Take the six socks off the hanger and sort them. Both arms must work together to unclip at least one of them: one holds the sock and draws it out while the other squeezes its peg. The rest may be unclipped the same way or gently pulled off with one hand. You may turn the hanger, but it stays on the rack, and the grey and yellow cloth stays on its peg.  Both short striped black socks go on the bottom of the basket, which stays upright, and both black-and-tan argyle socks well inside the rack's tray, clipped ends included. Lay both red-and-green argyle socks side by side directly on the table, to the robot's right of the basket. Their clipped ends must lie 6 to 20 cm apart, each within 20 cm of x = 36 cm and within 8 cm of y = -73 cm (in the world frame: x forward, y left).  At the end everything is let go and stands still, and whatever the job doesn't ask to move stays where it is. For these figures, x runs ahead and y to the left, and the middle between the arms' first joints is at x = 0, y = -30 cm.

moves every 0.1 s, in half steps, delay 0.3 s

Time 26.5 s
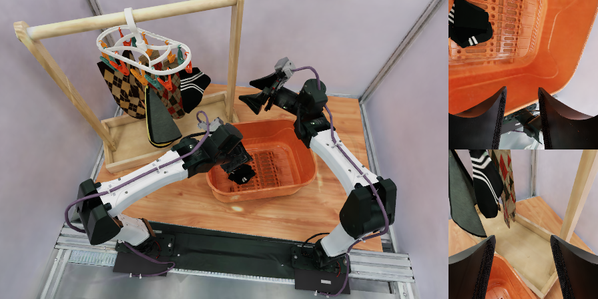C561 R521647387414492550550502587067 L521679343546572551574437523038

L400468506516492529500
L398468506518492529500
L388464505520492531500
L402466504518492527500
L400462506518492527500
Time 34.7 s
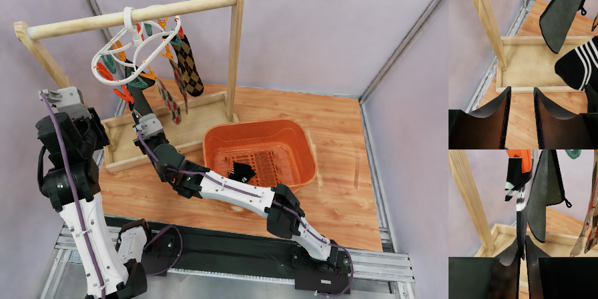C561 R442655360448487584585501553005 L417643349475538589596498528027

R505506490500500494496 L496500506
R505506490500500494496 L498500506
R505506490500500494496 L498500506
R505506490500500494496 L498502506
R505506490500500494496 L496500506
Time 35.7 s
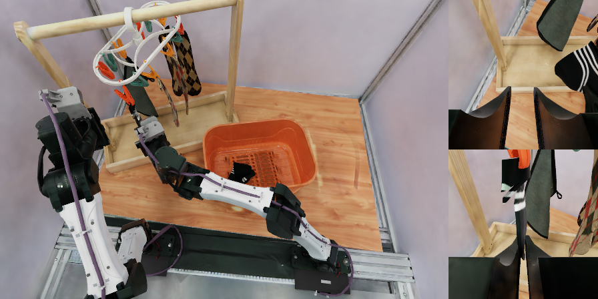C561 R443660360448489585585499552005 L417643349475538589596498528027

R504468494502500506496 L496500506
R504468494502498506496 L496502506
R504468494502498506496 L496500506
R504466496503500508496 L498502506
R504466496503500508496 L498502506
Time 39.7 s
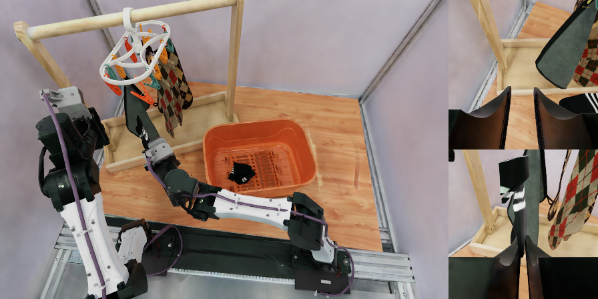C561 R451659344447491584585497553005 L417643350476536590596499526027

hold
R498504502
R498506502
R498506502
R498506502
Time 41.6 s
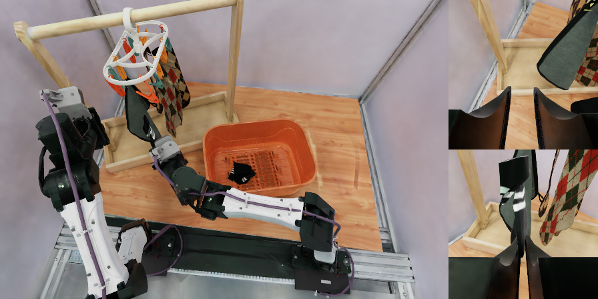C561 R460656345447495584584491553005 L417643350476536590596499526027

R575540514488492449496
R569544511488492451496
R577540512488492451496
R583534514488492449496
R575534510489492455496
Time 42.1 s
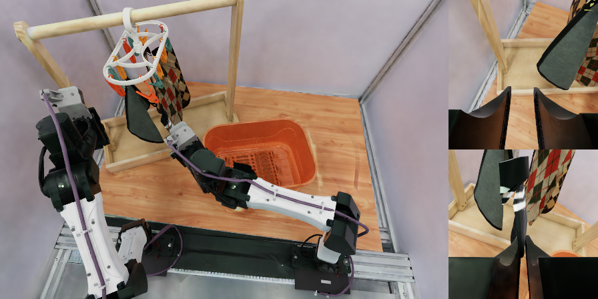C561 R475655349446511583580475555005 L417643350476536590596499526027

R583532512486492453496
R585530512486492451496
R577526510487492455496
R583518512489494455496
R585504510491492457496
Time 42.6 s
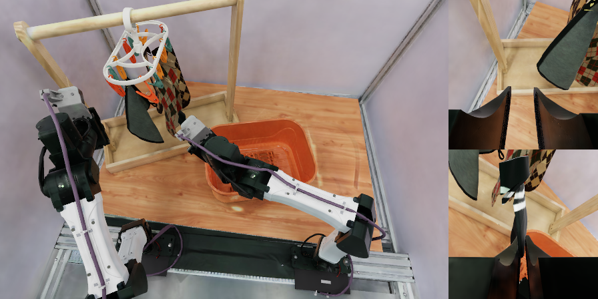C561 R489659353448529581570459559005 L417643350476536590596499526027

R575492508493492464496
R583486510493492464496
R587486511491492463496
R577490510491494465496
R583494512491494461496
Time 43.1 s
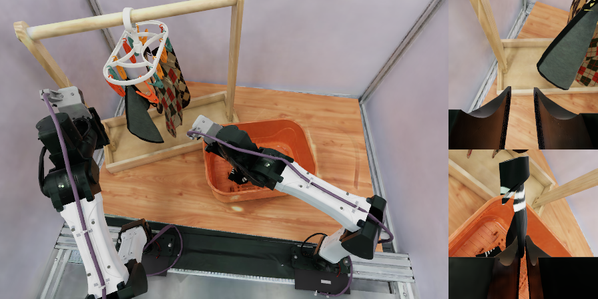C561 R504664356456546577556446564005 L417643350476536590596499526027

R585498510491492459496
R577498506491492463496
R579496508491494465496
R577492506491494465496
R579494508491492463496
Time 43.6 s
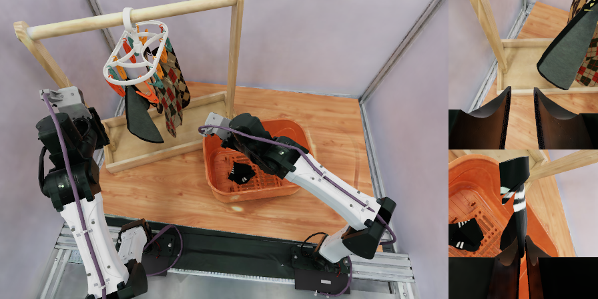C561 R519666360467559574540438568005 L417643350476536590596499526027

R581498510491494461496
R579512510490492455496
R577522510488492453496
R569534515489494457496
R567544517491496461496
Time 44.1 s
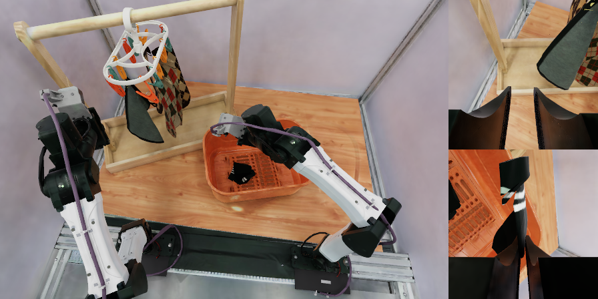C561 R532667362479569570524434571005 L417643350476536590596499526027

R558570520492500471496
R552594518492500477496
R537576517497502488496
R522562520
R508554523510500503496
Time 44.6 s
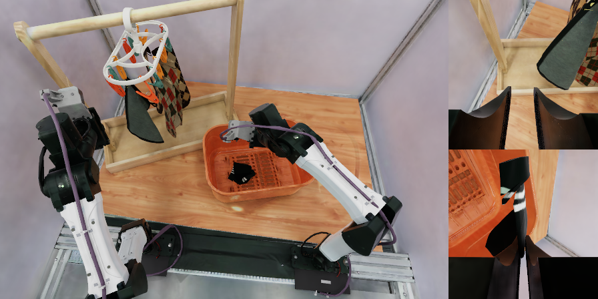C561 R543678364492576564508436577005 L417643350476536590596499526027

R502568524508500505496
R502556520506502504496
R498558524506502504496
R494564525506502506496
R496586524
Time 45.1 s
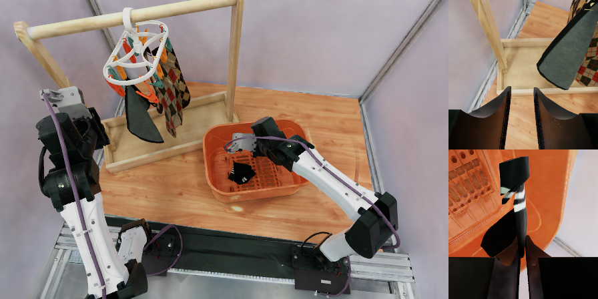C561 R547693366494577564505436577005 L417643350476536590596499526027

R500576520
R498580522
R496584522
R496600520
R497586516
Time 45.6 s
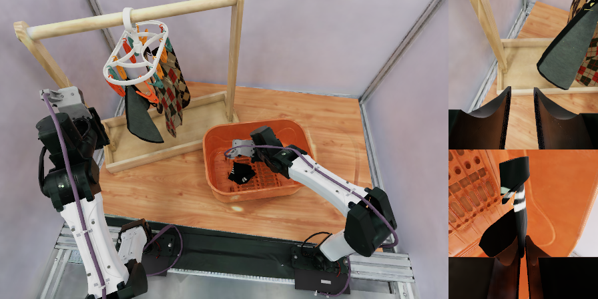C561 R547704368493575566507434575005 L417643350476536590596499526027

R497588514
R499588512
R499582512
R502566506
R502546502494502500496
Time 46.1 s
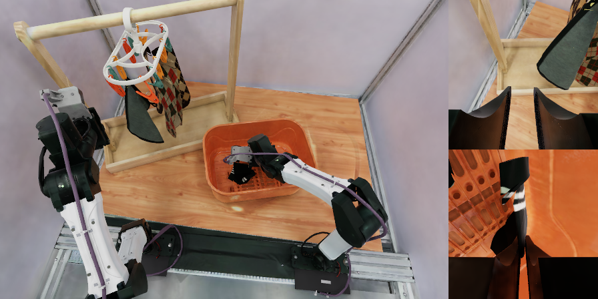C561 R546717370493574567506433574005 L417643350476536590596499526027

R506536496492502499535
R508534493490502499535
R508534493490502499530
R508532493490502497500
R508532493490502497500
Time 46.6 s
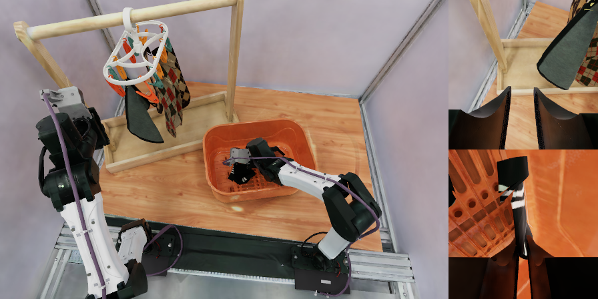C561 R545722371492572569507432573036 L417643350476536590596499526027

R510532493490502497500
R510532493490502497500
R510504479490502497500
R511476465492502497500
R515438455492502497500
R514398453494504498500
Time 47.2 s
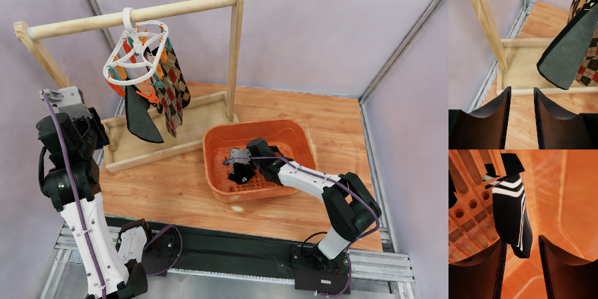C561 R545722371491572569507432573038 L417643350476536590596499526027

R509370457494504500500
R503354466494506498500
R498352470494506496500
R495360464490506495500
R487386463488506505500
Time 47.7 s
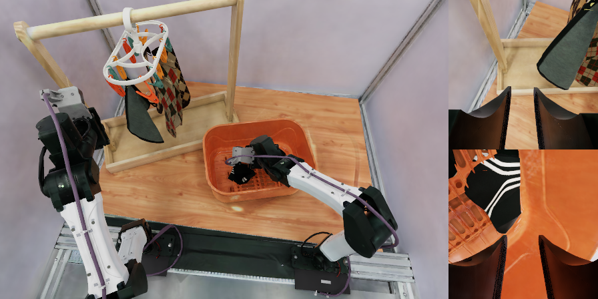C561 R546703366490572569507432573038 L417643350476536590596499526027

R481408463487506515500
R471434468486506529500
R458444471487502539500
R442448476490500549500
R430446479492498553500
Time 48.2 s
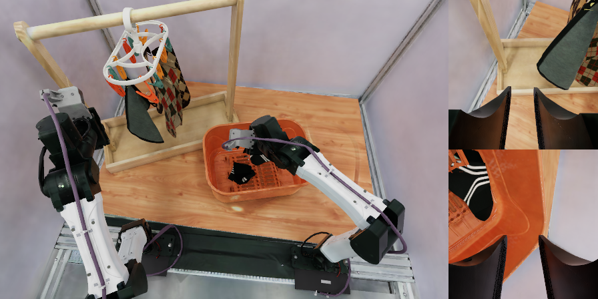C561 R541679364485570569512432572038 L417643350476536590596499526027

R422444482492498555500
R417438486496498556500
R413436493498498558500
R409440497498498558500
R408440501499498560500
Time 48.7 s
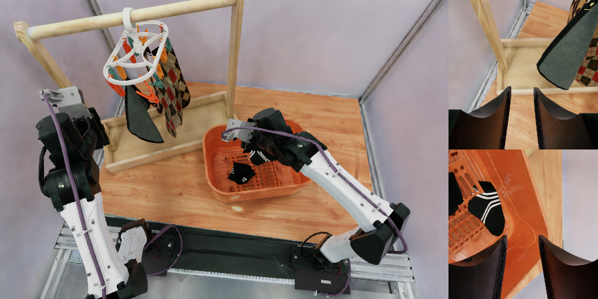C561 R532671362467567567528439574038 L417643350476536590596499526027

R406438505501498560500
R402442507501496562500
R398446510501496560500
R397454514499496560508
R395466514496496558508
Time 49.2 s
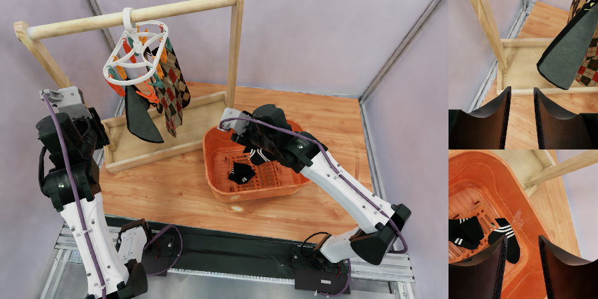C561 R519664361449554567544449574038 L417643350476536590596499526027

R395480518496496556509
R395488518494496555500
R397496518494494555507
R397496518494494555505
R397496518496494554507
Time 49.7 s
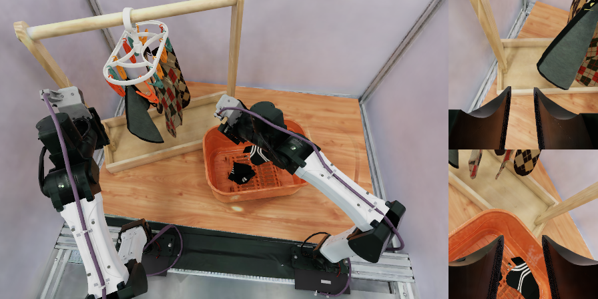C561 R504656364434533568557463574048 L417643350476536590596499526027

R399492518496494554500
R403490515496494552507
R415492513496494546505
R427494512497494540500
R446498506496496530500
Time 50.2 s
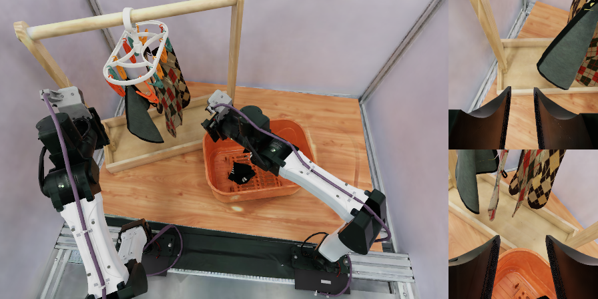C561 R488654367426513566564480574057 L417643350476536590596499526027

R454500506496496526500
R460504503496496522500
R460510503495496518500
R460518505493496517500
R460522505493496515500
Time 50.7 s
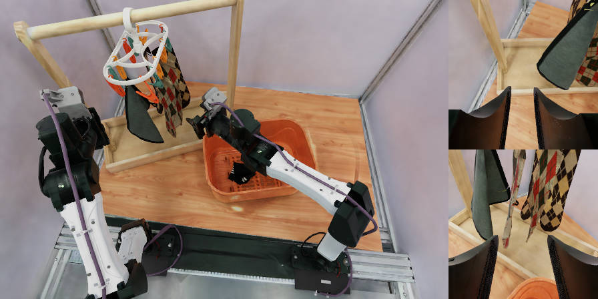C561 R480651369424499565565491575060 L417643350476536590596499526027

R462520505493496515500
R462516505493498515500
R468514504495498512500
R474512502495498508500
R482508503494500506500
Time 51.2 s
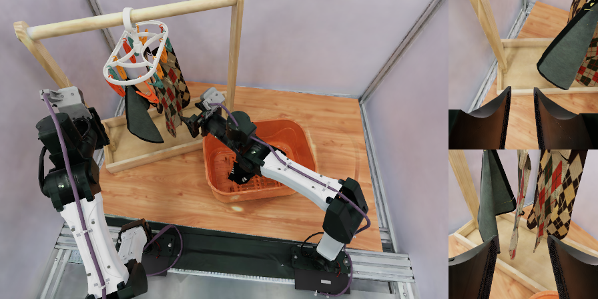C561 R476651369424493564565496576060 L417643350476536590596499526027

R486508503494500504500
R486510503494500504500
R486510503496500504500
R486510503496500504500
R486510505
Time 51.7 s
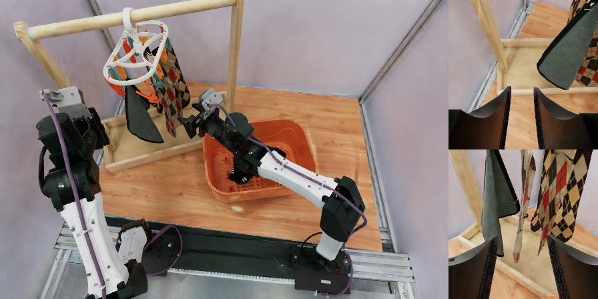C561 R475652369423492564564498577060 L417643350476537590596499526027

R486512505494500502500
R486514503494500502500
R486514503494500502500
R486514503494500502500
R486514505494500502500
R486514505494500502500
R486512505
R488508503
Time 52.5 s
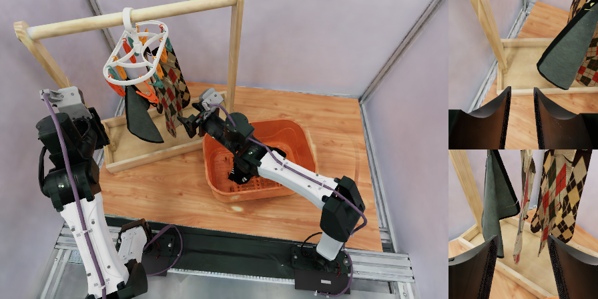C561 R475651369423491564564498577060 L417644350476537590596499526027

R488506503
R488506503
R490506503
R490506503
R488506503
R490506503
R490504503
R490506503
R490506503
R490504503
R475504516
R460502531
R447498542
R445496546
R449496546
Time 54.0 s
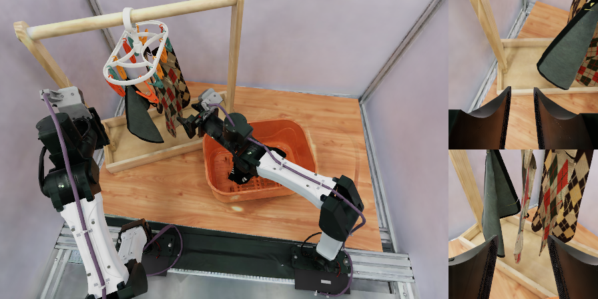C561 R473652371423491564564499577060 L417644350476537590596499526027

R451496546
R452500548
R452506548494500498500
R467514535492500497500
R482518521492500497500
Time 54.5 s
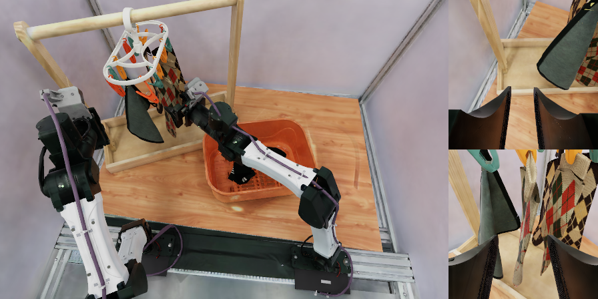C561 R463649379424489564564499577060 L417644350476537590596499526027

R495518508492500495460
R498508506494500498460
R498504506496500500460
R499500508496500500478
R498502506496500500482
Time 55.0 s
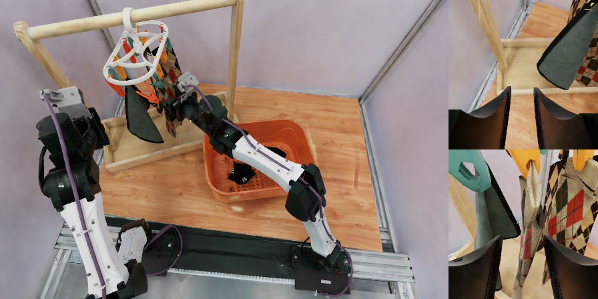C561 R458651383423491564564499577022 L417644350476537590596499526027

R498500506496500500494
R498500506496500500495
R498500506496500500495
R508522499
R517542491
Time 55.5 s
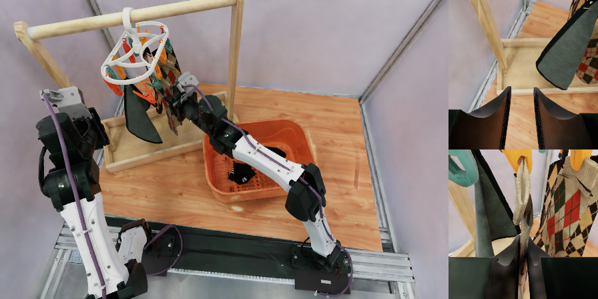C561 R459651383423491564564499577006 L417644350476537590596499526027

R529560482
R536570473
R546526466496502500495
R555468458500504506495
R567412455500508506495
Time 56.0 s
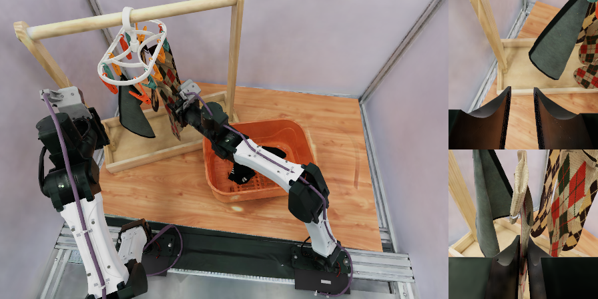C561 R461665381423498564564499577006 L417644350476537590596499526027

R575382454500512506495
R591368463494516498495
R604382472483518487495
R607412484476518480495
R606422494474518478495
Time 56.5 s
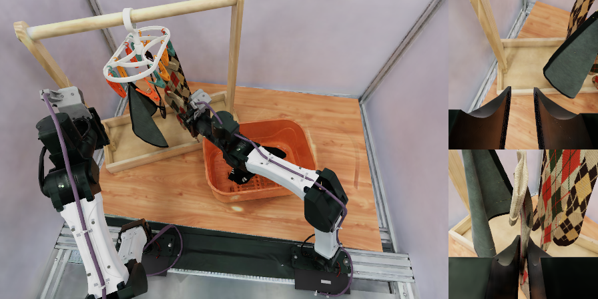C561 R472656373425498567567500575006 L417644350476537590596499526027

R606444500479522484495
R602464498481524485495
R598476493487526491495
R596472493492526497495
R600462496498528502495
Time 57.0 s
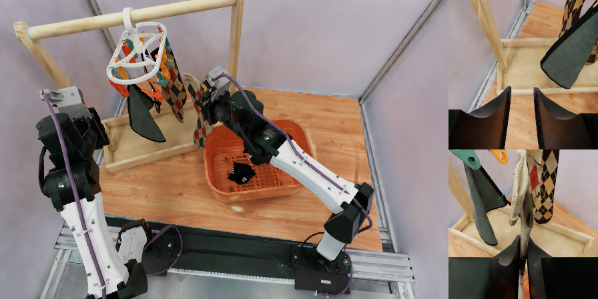C561 R488641371432512573573500568006 L417644350476537590596499526027

R604464498500528504495
R602478500498528502495
R598488502496528500495
R596496503496528500495
R594500501496528500495
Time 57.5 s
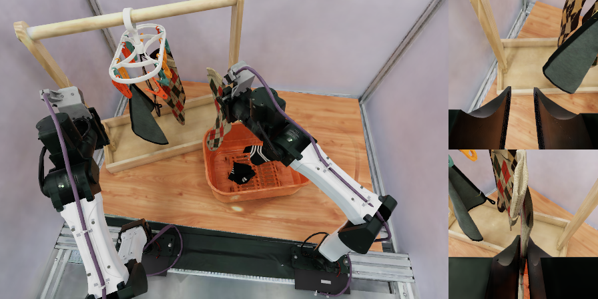C561 R503635370443512581581499558006 L417644350476537590596499526027

R596500497496528500495
R596494497498528502495
R596494497496526502495
R596498495494526500495
R596502495492522501495
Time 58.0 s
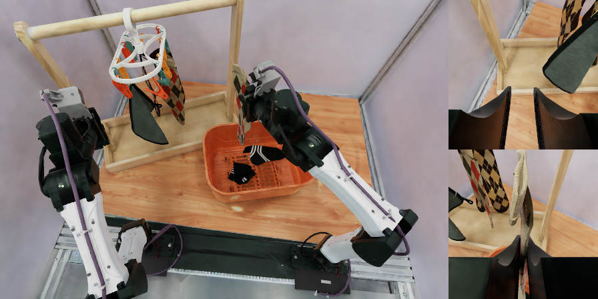C561 R519633369454512588589499546006 L417644350476537590596499526027

R594508493490520499495
R592512491486516499495
R587514489486514497495
R583516486484512499495
R579516482484510499495
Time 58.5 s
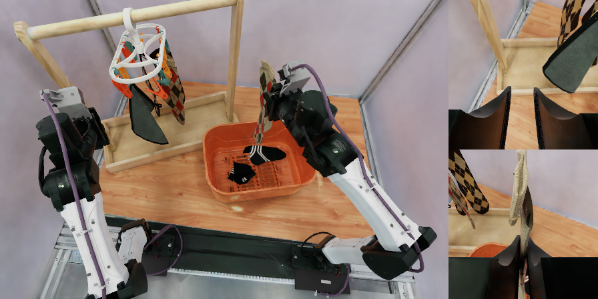C561 R536629369467512594594500533006 L417644350476537590596499526027

R577516480484508499495
R577514480486506499495
R575514480486506501495
R573512478486506501495
R571512479486506501495
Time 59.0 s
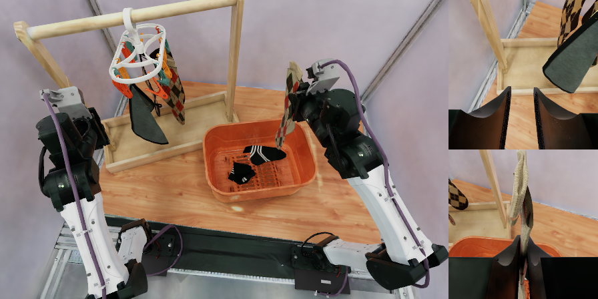C561 R553630367477518596597500524006 L417644350476537590596499526027

R571512479486504501495
R571508479486504501495
R570502477488504501495
R566494475490504501495
R566488475492502501495
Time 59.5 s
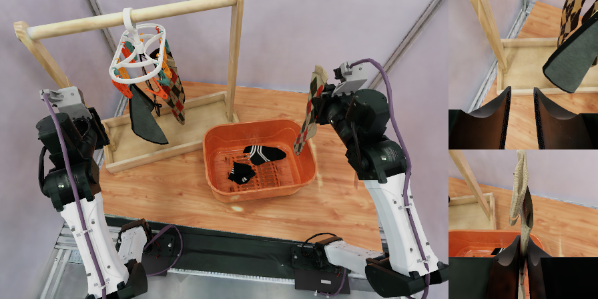C561 R570632365485524596599502515006 L417644350476537590596499526027

R542484477
R539484479496498498495
R531486480496496498495
R535486481498498498495
R529488486
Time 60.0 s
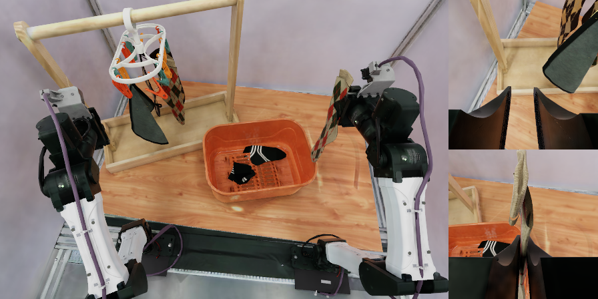C561 R582633364491530595600504508006 L417644350476537590596499526027

R519490488498498498495
R515488489
R519486488498498498495
R519486490
R515490493
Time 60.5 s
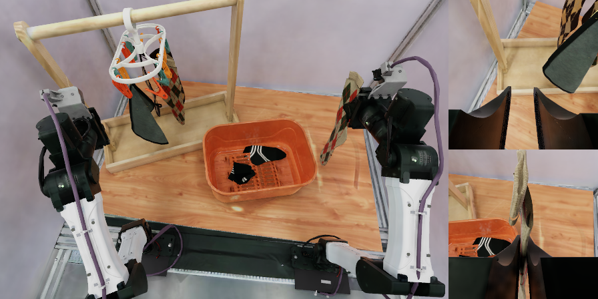C561 R589633361493532594600504506006 L417644350476537590596499526027

R514494495498496500495
R516494497496498500495
R510494497
R506492500
R500494500
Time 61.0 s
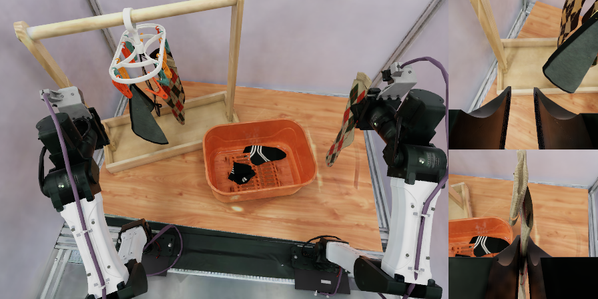C561 R593632360495533594600504504006 L417644350476537590596499526027

R500494500
R500494500
R500492500
R500492502
R500492502
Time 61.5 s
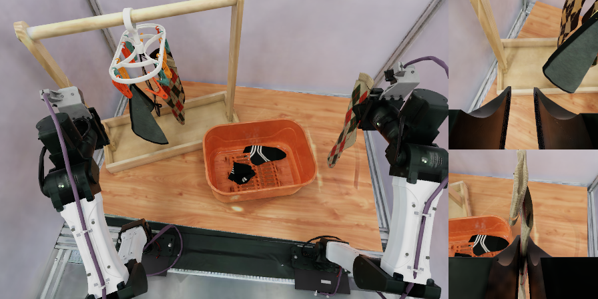C561 R594632360495534594600504504006 L417644350476537590596499526027

R500492502
R500492502
R500492502
R500494500
hold
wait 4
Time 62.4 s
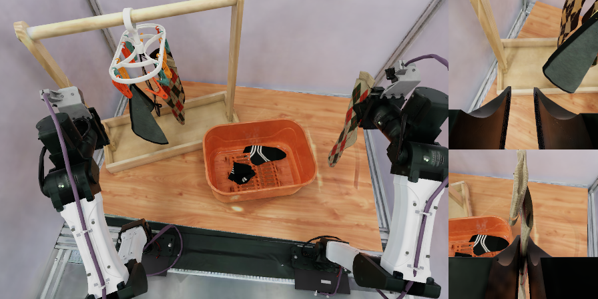C561 R594631360493534594600504506006 L417644350476537590596499526027

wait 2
R528512496498504500495 L528488502508502501494
R554526492496508498495 L555474506514506503494
R577540488494510498495 L577462506522508504495
R557544490492506499495 L556460502524502502500
R551552490490502501495 L542456503526492500494
R551550490492500499495 L541454507526490498495
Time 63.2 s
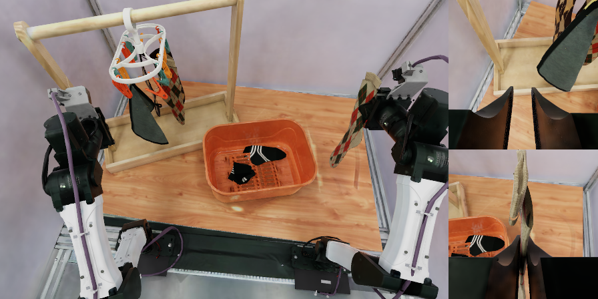C561 R602632359499534594600503500006 L426642351483534592598501518022

R563556489492502501495 L557452512528494498500
R554550492492504501495 L543458509524492498500
R548550496494502498495 L535458509526488496494
R548554498494502498495 L539456511526488496494
R562570497492504499495 L555452512528492496500
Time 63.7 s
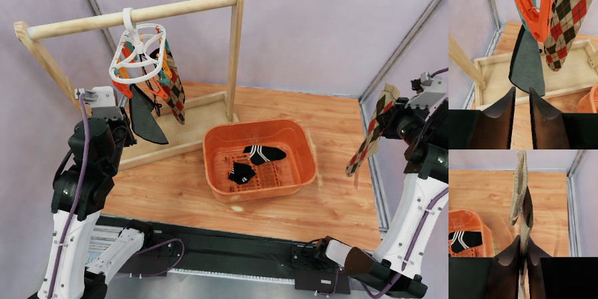C561 R616640355506540592600503492006 L442635352492521597600502508016

R556560498492506501495 L545458511524492496500
R544568503488502501495 L543458513524490498500
R539576507484498501495 L547458512524492500500
R542596503480500502495 L563454511526498502500
R538586501482500503495 L553460508522498500500
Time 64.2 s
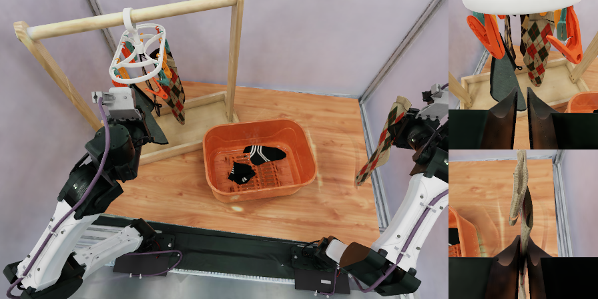C561 R626648353511544589599502487006 L452628353493507599600500507011

R526592502478500504495 L549458510524498500495
R516594503476498504495 L553456514524500500495
R510592501476498504495 L549456510524502500500
R510602499472498504495 L548454522522504500496
R508602497472500502495 L543458533518504501500
